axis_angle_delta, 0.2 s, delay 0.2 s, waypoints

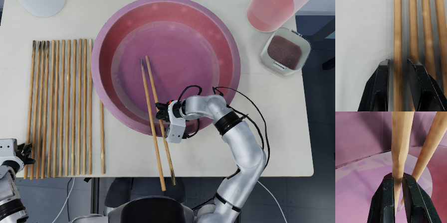R 298 -22 126, 0 51 -86, 6 86 51, 8. L 215 431 14, 66 3 -75, 5 -100 1, 20. Camera 155 4 859, 21 -7 -97, -1 -100 7

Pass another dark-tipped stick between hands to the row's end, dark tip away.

right position: 0.0 0.0 3.0; rotation: 0.66 0.14 0.73 1.5; gripper: 0.0
left position: 0.0 0.0 3.0; rotation: 0.19 0.93 0.31 1.1; gripper: 4.6
